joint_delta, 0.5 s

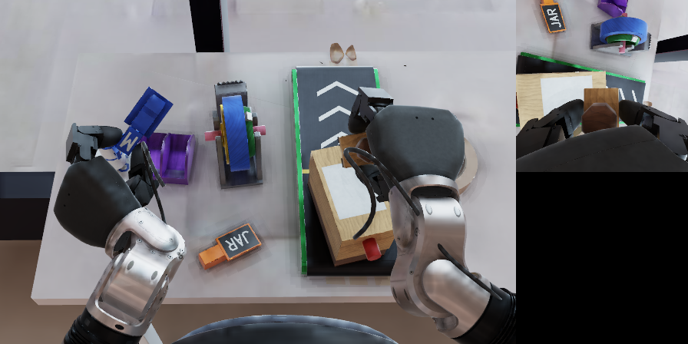R joints -26 -39 39 -34 -52 59 14, 326 -96 171, 46 30 -84, 83 19 52, 33, tips -12 56 127, -13 98 125, -47 34 57. L joints -13 18 -20 -23 -3 60 72, 340 167 146, 94 -26 -23, 34 81 47, 17, tips 23 65 119, 27 89 124, 51 33 44. Camera -14 10 694, 51 1 -86, 3 -100 0

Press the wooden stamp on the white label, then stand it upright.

R499499500502501498495467t500500500 L364487787780374542441483t500500500i500500500
